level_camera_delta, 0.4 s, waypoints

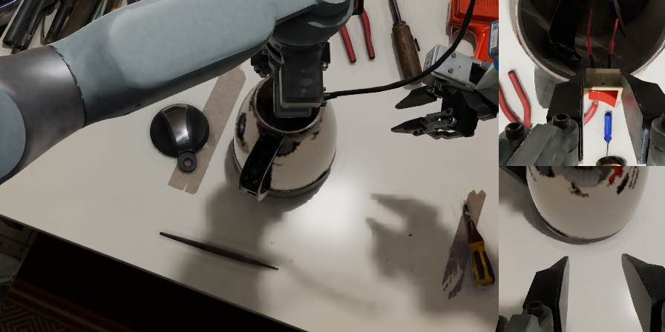R 193 916 422, -57 81 13, 22 0 98, 32. L 46 913 477, -1 98 22, -100 0 -5, 20. Camera 1103, 0 93 36, 100 0 0

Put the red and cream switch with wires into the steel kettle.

R500500500500500500499 L505553492499500500480
